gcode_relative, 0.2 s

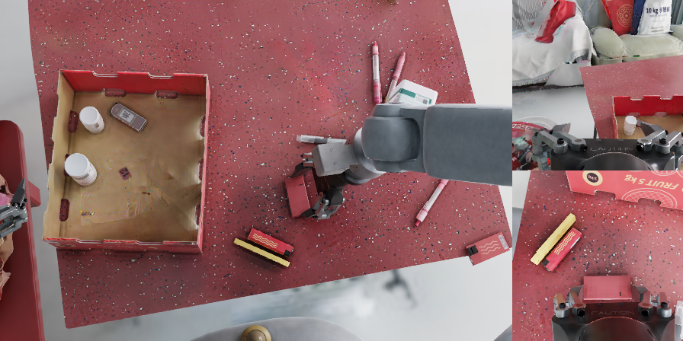R 364 -123 13, -1 42 -91, 100 2 0, 69. L 425 334 242, 80 -20 -56, -24 -97 0, 101. Camera 110 0 1279, 24 -4 -97, -18 -98 0

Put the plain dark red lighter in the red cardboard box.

T1 G91 G1 X0.7 Y1.5 Z18.4 A0.0 B0.0 C0.0 S54.5
